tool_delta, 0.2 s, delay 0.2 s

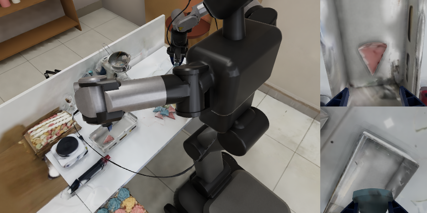R 100 859 1037, 0 100 0, -100 0 7, 28. L -269 890 595, 1 100 0, 75 -1 -67, 50. Camera 1011, 0 77 63, 100 0 0

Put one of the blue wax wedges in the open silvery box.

R461485528500500500493 L500500500500500500501
